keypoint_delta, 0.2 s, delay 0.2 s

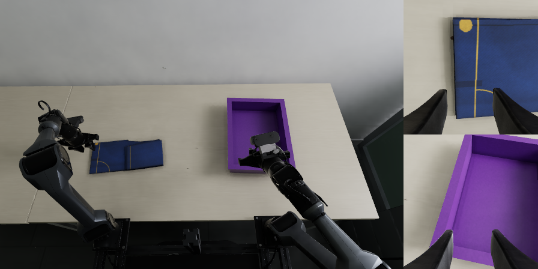R 187 731 342, -11 71 69, 99 0 16, 35. L -490 885 427, 11 99 -2, 99 -11 13, 42. Camera 968, 0 87 49, 100 1 0

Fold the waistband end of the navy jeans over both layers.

R500500500496500499505500501 L495497507476507499475495500
